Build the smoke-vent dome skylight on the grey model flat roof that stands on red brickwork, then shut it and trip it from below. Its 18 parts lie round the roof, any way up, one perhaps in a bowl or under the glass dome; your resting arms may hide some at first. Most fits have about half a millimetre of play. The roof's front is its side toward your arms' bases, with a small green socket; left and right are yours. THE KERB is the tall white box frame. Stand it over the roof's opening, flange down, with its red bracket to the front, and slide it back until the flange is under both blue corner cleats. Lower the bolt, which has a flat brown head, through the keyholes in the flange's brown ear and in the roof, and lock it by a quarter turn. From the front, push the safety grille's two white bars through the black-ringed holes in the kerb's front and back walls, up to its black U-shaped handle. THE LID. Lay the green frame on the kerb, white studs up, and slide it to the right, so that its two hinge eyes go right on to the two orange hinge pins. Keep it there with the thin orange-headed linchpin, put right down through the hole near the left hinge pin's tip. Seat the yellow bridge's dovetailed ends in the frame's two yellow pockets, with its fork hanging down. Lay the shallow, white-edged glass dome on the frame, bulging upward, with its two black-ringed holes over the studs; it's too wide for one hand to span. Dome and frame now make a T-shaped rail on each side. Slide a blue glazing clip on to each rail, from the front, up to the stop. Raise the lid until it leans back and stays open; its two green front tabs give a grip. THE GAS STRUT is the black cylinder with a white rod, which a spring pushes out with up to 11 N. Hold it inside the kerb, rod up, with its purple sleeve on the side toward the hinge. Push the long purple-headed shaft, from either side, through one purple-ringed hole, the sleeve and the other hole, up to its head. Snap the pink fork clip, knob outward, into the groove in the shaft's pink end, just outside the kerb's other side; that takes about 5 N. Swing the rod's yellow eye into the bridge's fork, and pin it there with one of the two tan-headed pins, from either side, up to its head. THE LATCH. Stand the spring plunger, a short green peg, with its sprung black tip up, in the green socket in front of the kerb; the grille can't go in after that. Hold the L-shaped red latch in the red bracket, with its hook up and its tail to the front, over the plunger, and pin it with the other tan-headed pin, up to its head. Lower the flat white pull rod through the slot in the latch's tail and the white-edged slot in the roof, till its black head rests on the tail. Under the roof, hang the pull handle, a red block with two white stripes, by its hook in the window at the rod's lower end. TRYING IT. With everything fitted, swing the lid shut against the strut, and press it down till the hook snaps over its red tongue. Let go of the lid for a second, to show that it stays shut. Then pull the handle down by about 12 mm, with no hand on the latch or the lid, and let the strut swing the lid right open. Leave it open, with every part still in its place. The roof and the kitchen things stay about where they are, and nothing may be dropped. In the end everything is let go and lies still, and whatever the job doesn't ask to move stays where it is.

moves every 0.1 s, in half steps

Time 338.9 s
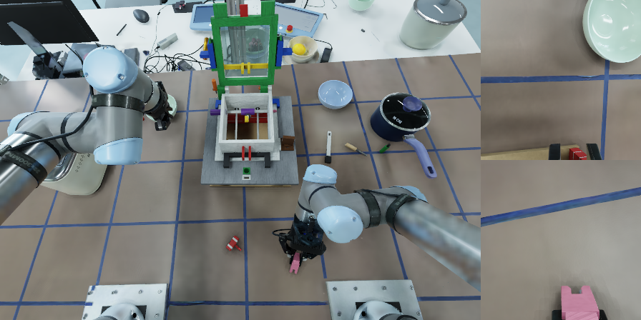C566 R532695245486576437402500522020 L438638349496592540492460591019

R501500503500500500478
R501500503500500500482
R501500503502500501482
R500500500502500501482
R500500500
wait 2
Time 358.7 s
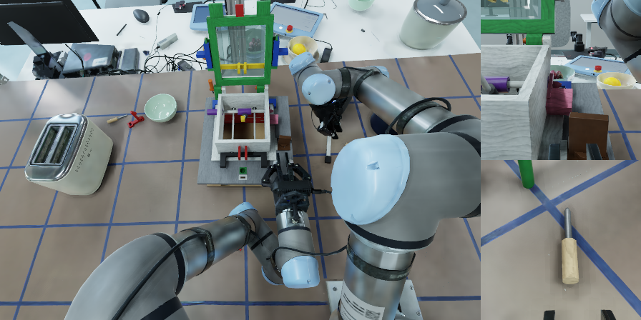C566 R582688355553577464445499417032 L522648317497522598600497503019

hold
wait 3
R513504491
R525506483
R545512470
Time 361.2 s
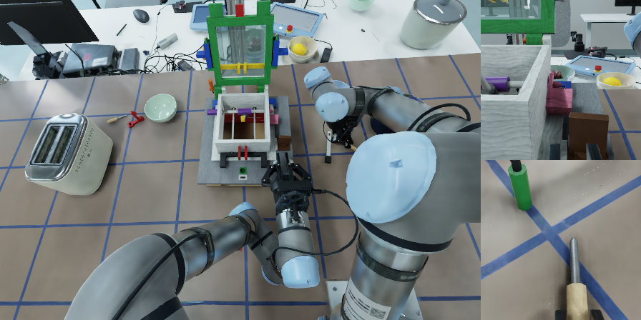C566 R594696348553577465445500417016 L522648317497522598600497503019

R498500499500500500482
R498500499500500500487
R500500500500500500487
R500500500500500500487
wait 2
R500482500 L497484501500500500507
R500466500 L496468503500500500507
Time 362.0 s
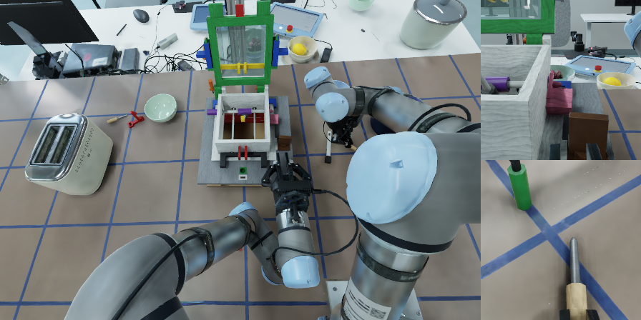C566 R594695347553577465445500417013 L522647317497522598600497503020

R500438500 L484434510500502500507
R499416502 L474406519500502500507
R500392504 L450378532502504501500
R500378504 L429358544
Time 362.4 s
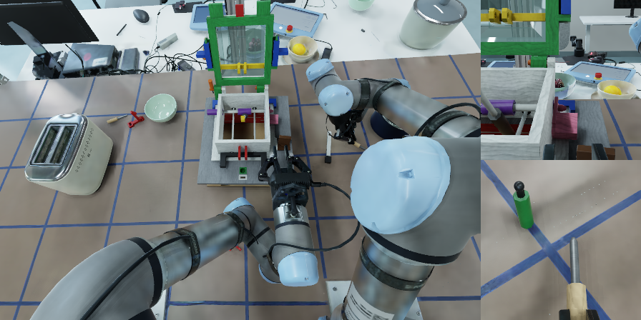C566 R594686347553577465445500417013 L519637319498522598600497502026

R500350504 L400376555506506501500
R500328504 L376400562508506502500
R501302503 L372448557512506503500
R499284502 L373484549512506503500
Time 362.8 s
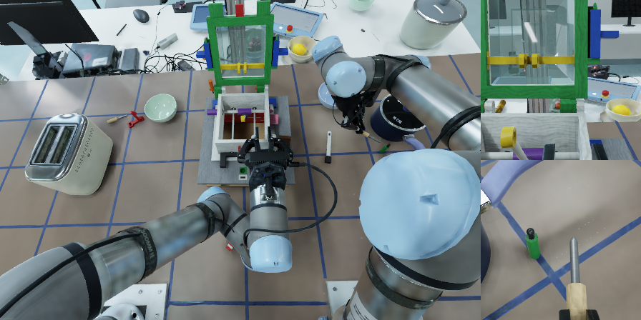C566 R594667348553577465445500417013 L506625326500519598600498500026

R500272500 L398520534512506503500
R500264500 L421546523509504504500
R500262500 L448552513507502503500
R501260498 L465556508
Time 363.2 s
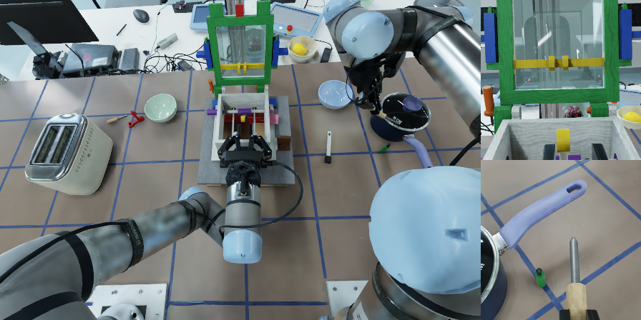C566 R594639348553577465445500417013 L495629330502515599600499498026

R501260498 L480542504
R501258498 L488530501
R493260501510508502490 L495518502
R487264505518518504490 L497510501
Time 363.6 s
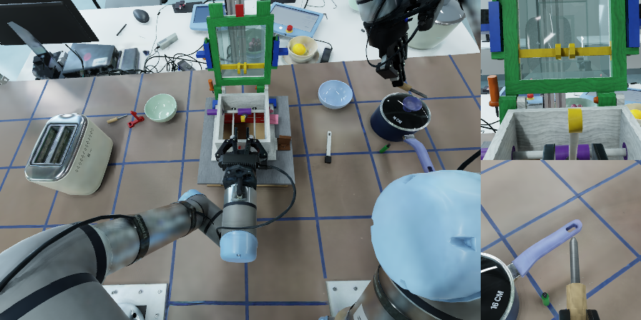C566 R594610349552578465444501417013 L493632330502514599600500498026

R467320524541542510490 L497506501
R452372542562562518490 L500504500
R438434562577580525490
R427480581587592532490
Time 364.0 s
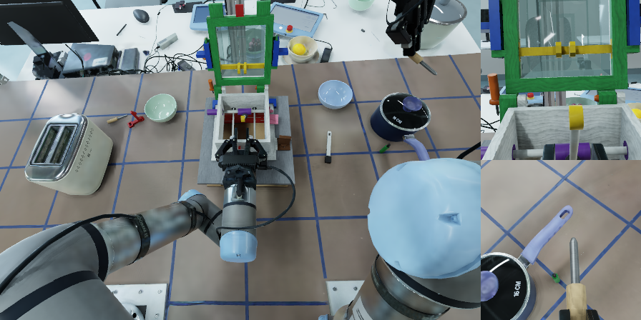C566 R589593353540587473427514433013 L493633330502514599600500498026

R421504598589598537490
R417512607588602543490
R416512615585602550490
R413508621584602557490
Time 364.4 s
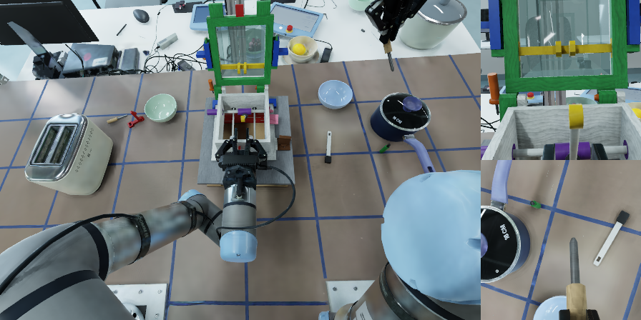C566 R579594365518598496405517475013 L493633330502514599600500498026

R412496622580600566490
R410488622576598573490
R408474616572594582490
R407464609569588589490
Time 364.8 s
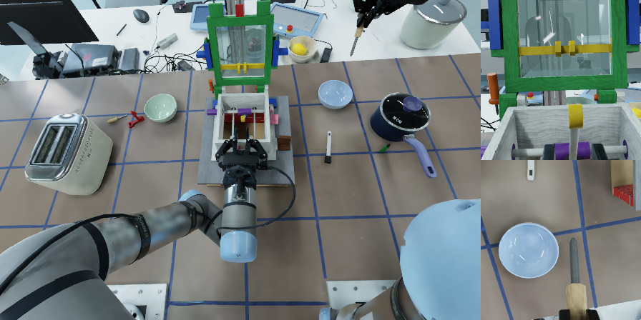C566 R569594378497597523401494514013 L493633330502514599600500498026

R406454593565580598490
R406446580561574606490
R406442551555562614490
R404438526549552618490
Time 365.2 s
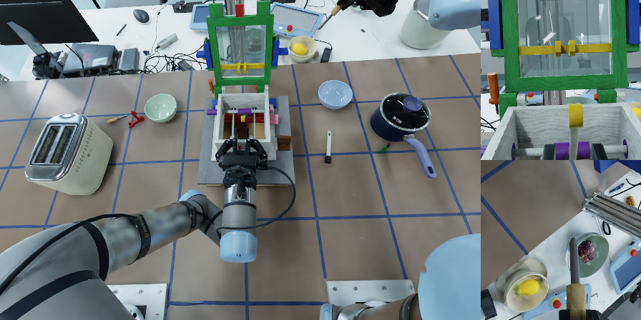C566 R556588391470577557427443538013 L493633330502514599600500498026

R405446491542536619490
R406454461536524618490
R410480427528508610490
R413504402523496603490
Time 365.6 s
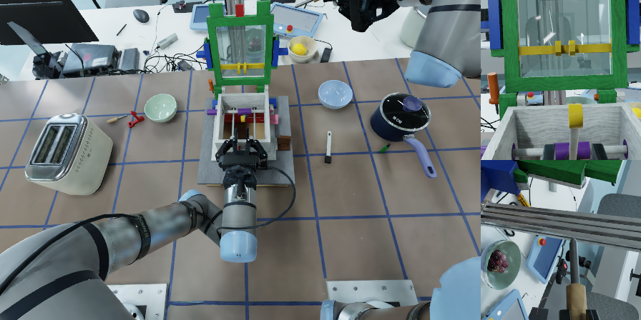C566 R545583389448545572468411532013 L493633330502514599600500498026

R424560394516488585490
R434606394511484571490
R453644416506486549490
R469664439504490530490
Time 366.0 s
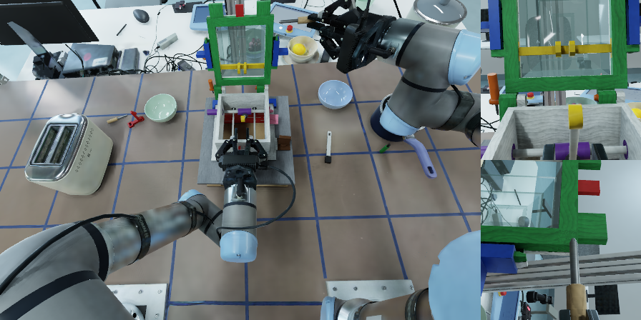C566 R536592377433522571496403526013 L493633330502514599600500498026

R480658462501494518490
R489646477500498509490
R484624488
R476604495
